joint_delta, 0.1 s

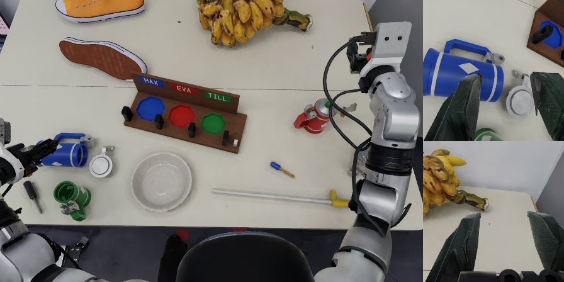R joints -65 -49 -3 26 28 48 8, 475 -307 246, 97 -10 -21, -8 -99 13, 45. L joints -47 75 4 45 -28 66 -60, 321 378 130, 70 -25 -67, 2 -93 37, 42. Camera 79 30 678, 39 -2 -92, -5 -100 0

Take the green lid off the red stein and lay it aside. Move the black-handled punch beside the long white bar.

R539563449399516542368499 L523495503527519495550499
